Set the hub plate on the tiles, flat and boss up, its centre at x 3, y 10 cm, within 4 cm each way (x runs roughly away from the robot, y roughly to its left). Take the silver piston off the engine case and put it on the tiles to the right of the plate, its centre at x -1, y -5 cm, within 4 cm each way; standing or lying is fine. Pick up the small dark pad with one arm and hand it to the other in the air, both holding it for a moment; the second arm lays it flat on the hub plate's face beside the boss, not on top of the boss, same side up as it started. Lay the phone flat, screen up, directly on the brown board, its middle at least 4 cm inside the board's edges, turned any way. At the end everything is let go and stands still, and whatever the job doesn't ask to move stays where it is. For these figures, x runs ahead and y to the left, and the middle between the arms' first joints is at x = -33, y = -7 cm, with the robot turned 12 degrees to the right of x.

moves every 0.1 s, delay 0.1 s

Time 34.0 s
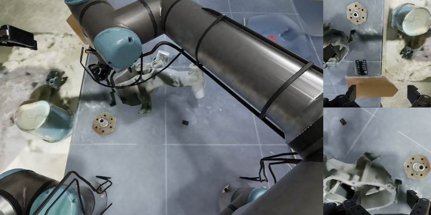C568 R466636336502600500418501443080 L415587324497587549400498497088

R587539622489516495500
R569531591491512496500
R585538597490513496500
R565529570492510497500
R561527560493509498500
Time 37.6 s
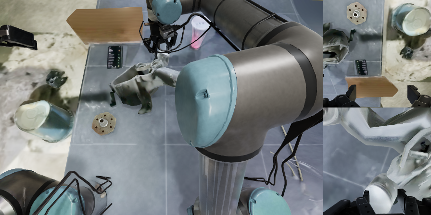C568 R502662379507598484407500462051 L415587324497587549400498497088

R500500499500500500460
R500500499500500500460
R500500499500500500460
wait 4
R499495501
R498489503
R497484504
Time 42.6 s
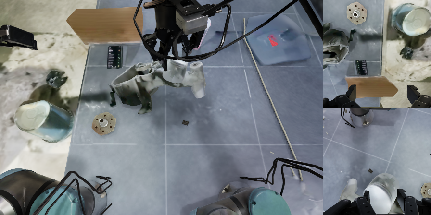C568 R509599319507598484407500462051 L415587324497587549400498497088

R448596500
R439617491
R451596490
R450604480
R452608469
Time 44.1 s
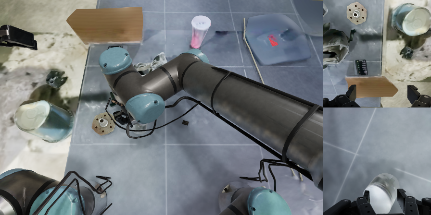C568 R480665301507598484407500462051 L415587324497587549400498497088

R500502500
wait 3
R500506502
R499511504
R499516505
R499519506
R499518505
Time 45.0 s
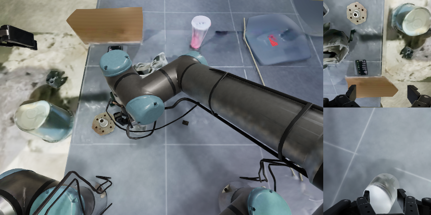C568 R479668302507598484407500462051 L415587324497587549400498497088

R499517504
R500514503
R500511503
R500508502500500500523
R500505502500500500523
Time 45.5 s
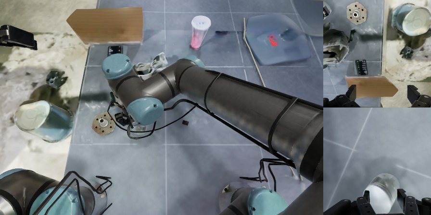C568 R479673303507598484407500462051 L415587324497587549400498497088

R500503501500500500523
R500502501500500500523
R500501501500500500520
R500501501500500500505
R500500500
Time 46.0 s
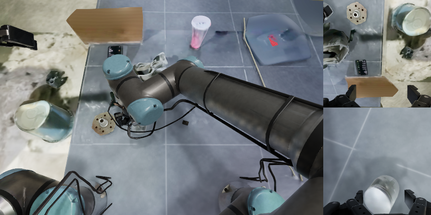C568 R479673303507598484407500462074 L415587324497587549400498497088

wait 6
R501494499
R501488498
R501482497
R501478497
R500476496
R500476496
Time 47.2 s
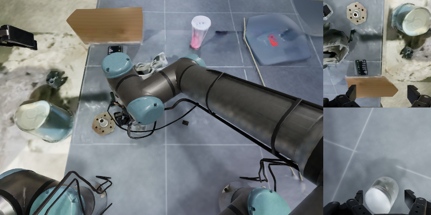C568 R480670302507598483407500462074 L415587324497587549400498497088

R500475496
R500475496
R500475496
R500475495
R500475495500500500469
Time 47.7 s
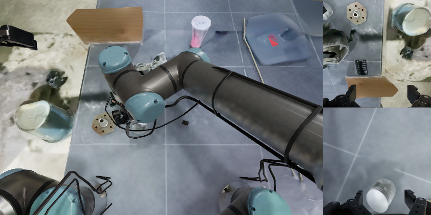C568 R480662301507598483407500462074 L415587324497587549400498497088

R500475495500500500469
R500481497500500500469
R500486498
R500492499501500500482
R500495500
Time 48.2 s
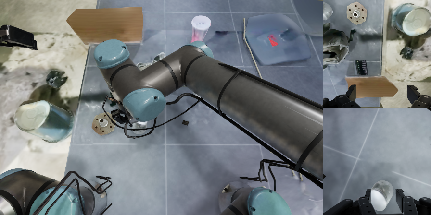C568 R480657300507598483407500462045 L415587324497587549400498497088

R499497500
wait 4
R501500502500499501500
R506502504500498501500
R513505507500495503500
R522509510501493504500
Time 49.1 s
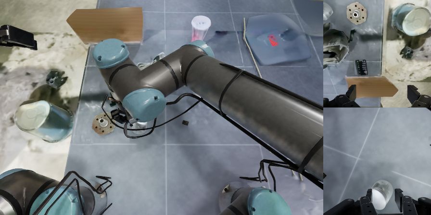C568 R480656300507599484408500461043 L415587324497587549400498497088

R530512513501490505500
R539515516502487506500
R546518517503484507500
R553521517503482507500
R558524516504480508500
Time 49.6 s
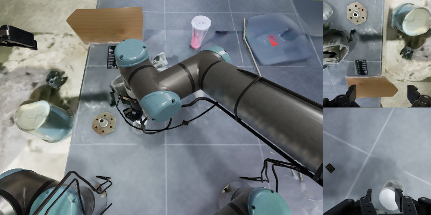C568 R491660305502599487414495450043 L415587324497587549400498497088

R561525514505478508500
R564527511506477507500
R564527507507476507500
R564527504507476506500
R562527500508477505500
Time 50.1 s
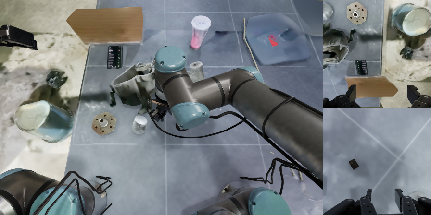C568 R507667309498600492427493433043 L415587324497587549400498497088

R558526497508478504500
R554525494508479503500
R548523493507480502500
R542521492506482501500
R536518492505485501500
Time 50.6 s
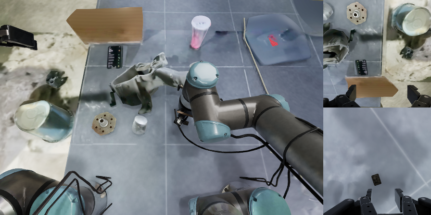C568 R525674309494600499444496417043 L415587324497587549400498497088

R528515492504488500500
R520511494503491500500
R513508495502494500500
R507505497501496500500
R504503498
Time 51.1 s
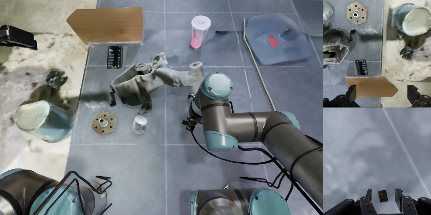C568 R532678307494600503455500411043 L415587324497587549400498497088

R502502499
R501501499
hold
hold
R498506500
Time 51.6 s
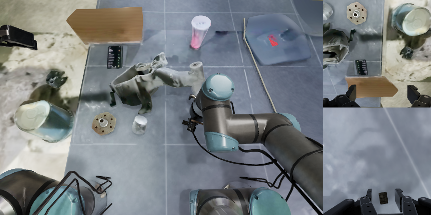C568 R533678307494600503456500410043 L415587324497587549400498497088

R496511500
R496511500
R494514501
R494515501
R495515501
R495515501
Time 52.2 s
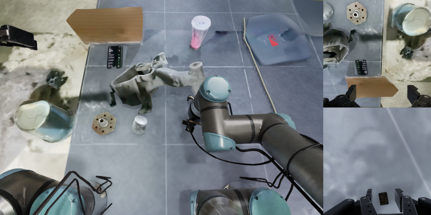C568 R532682307494600503456500410043 L415587324497587549400498497088

R496515501
R497512500
R497510500
R497509500
R498507500
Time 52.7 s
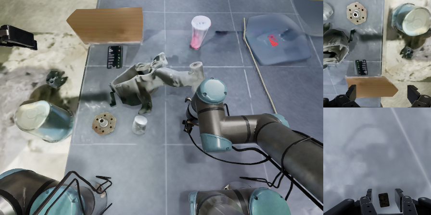C568 R531685308494600503456500410043 L415587324497587549400498497088

R499505499
R499503499500500500460
R500502499500500500460
R500501499500500500460
hold
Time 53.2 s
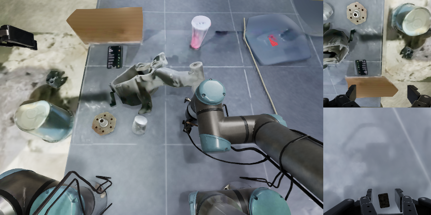C568 R530686308494600503456500410030 L415587324497587549400498497088

R500501499500500500470
R500501499500500500482
R500501499500500500482
R500501499500500500482
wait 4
R501497499
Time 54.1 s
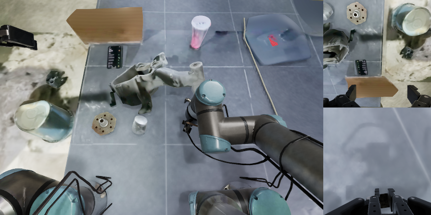C568 R530686308494600504456500410018 L415587324497587549400498497088

R502493498
R502489498
R503486498
R503484499
R504483499
R503487499
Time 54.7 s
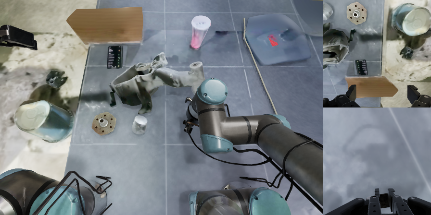C568 R531683307494600503456500410018 L415587324497587549400498497088

R502491500
R501494500
R501497500
hold
hold
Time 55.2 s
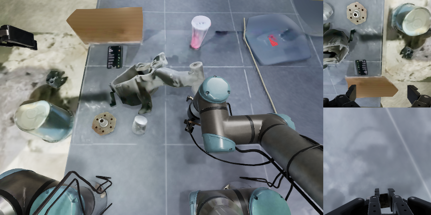C568 R532681307494600503456500410018 L415587324497587549400498497088

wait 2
R489493503501499501490
R461475508503495505490
R421449509505490510490
R382421502507485515490
R396430499506487513490
R381416482506484515490
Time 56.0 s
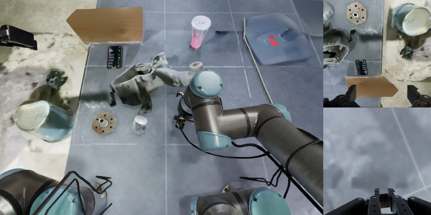C568 R517671309487599506462501407018 L415587324497587549400498497088

R412437481504488511490
R408432470503487512490
R423441469501489510490
R443456475501492508490
R463471482500495505490
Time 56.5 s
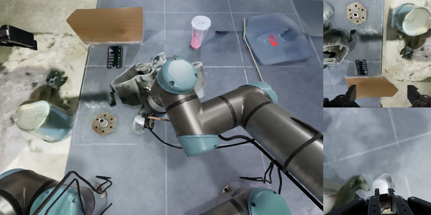C568 R488650303474596508475501403018 L415587324497587549400498497088

R479484489500497503490
R489492494
R495496497
R497498498
R498499499
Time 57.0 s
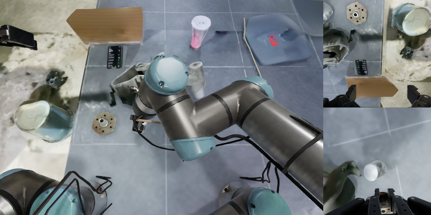C568 R481645299470595507478500402018 L415587324497587549400498497088

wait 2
L502503500499499499500
L509512500497498495500
L519527499493495490500
L532544498488492483500
L544560495482488476500
L555572490476483470500
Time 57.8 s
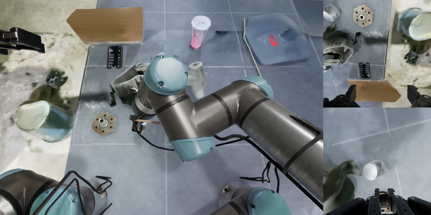C568 R481644299470595506478500402018 L419592324502590544400506494088

L563581484470479466500
L569585477465475462500
L573585471460471461500
L574580465455467460500
L573572461451465460500
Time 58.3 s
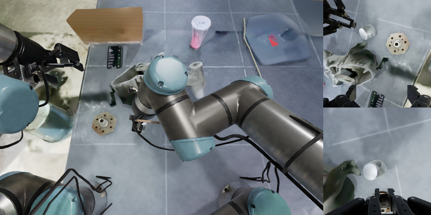C568 R481645299470595506478500402018 L438616320529594519412534466088

L570561459448464462500
L565549460447464464500
L558538462447465467500
L550527466449468470500
L541518471452471473500
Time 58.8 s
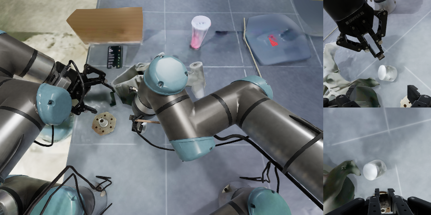C568 R481645299470595506478500402018 L460635307566574489452530418088

L533511477458476477500
L525506482465480482500
L517503488474486487500
L510501493483491492500
L506501496490495495500
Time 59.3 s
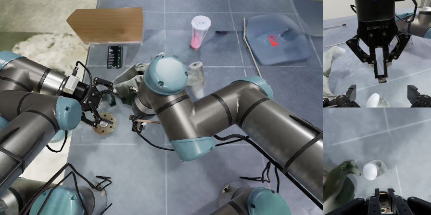C568 R481645299470595506478500402018 L468638302582554482475506403088

L503501498495497497500
L501501499498499499500
hold
hold
hold
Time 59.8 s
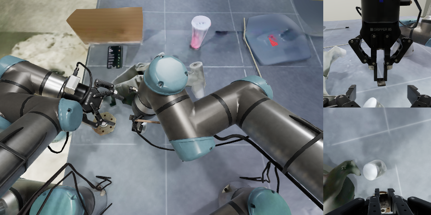C568 R481645299470595506478500402018 L469638301584550481478500402088

L503502499499500500487
L506504498499500500487
L508505497500500500487
L509505497
L509505497500500499490
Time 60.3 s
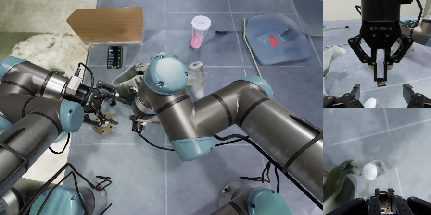C568 R481645299470595507478500402018 L470639301584550481478500402075

L509505498500500499491
L508504498500500499491
L508504498500500500491
L507504498
L506503498
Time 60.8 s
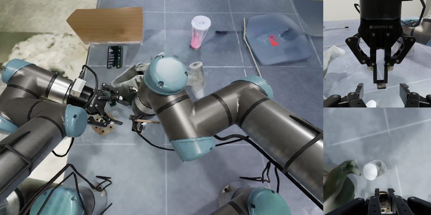C568 R481645299470595507478500402018 L473640300584550481478500402066

L505503498500500500487
L505503498500500500487
L505503498500500500487
L505503498
L504503499
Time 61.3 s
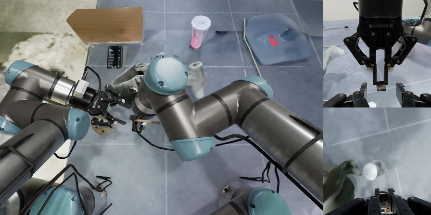C568 R481645299470595506478500402018 L474641299584550481478500402053

L504503499
L504502499
L504502499
L504502499
L503502499
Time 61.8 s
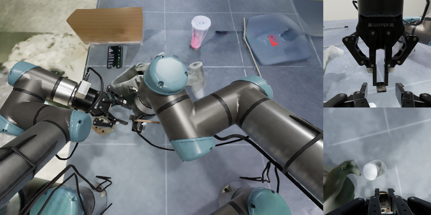C568 R481645299470595506478500402017 L475642299584550481478500402052

L503502499
L503502499
L504502499
L504502499
L503502499500500500460
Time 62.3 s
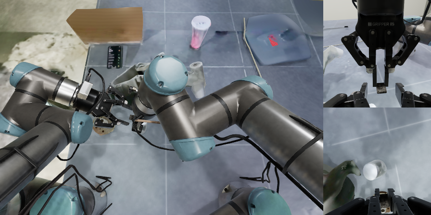C568 R481645299470595506478500402017 L476642299584550481478500402052

L502501499500500500460
L501501499500500500460
hold
L500500499499500500462
L500500500499500500478
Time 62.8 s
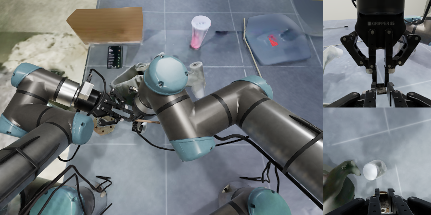C568 R481645299470595507478500402017 L477642299584550481478500402020

L500500500500500500482
L500500500500500500482
L500500500500500500482
hold
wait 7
R500500500500500500525
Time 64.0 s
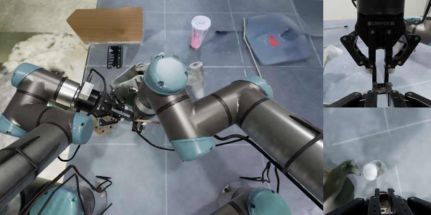C568 R481645299470595506478500402017 L477643299584550481478500402018

R500500500500500500525
R500500500500500500525
R500500500500500500525
R501500500500500500518
hold
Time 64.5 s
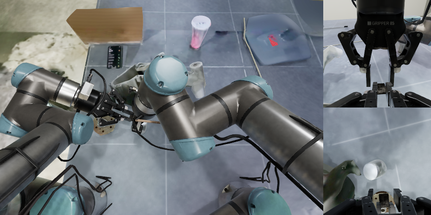C568 R481644299470595507478500402040 L477643299584550481478500402018

hold
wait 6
R504497498500500500506
R509494497500500500506
R514491496500500500511
R518489496500500500511
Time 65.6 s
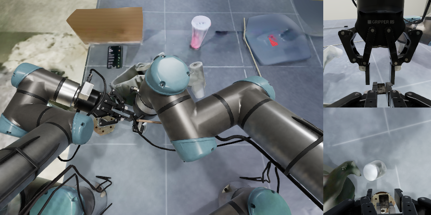C568 R482644299470595507478500402044 L477643299584550481478500402018

R515491497500500500506
R515491496500500500510
R516490496500500500507
R517489496500500500511
R519488495500500500511
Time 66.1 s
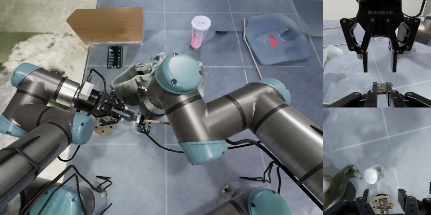C568 R487641298470595507478500402055 L477643299584550481478500402018

R515491496500500500507
R515491496500500500511
R516490496500500500507
R512492497500500500506
R509494498500500500506
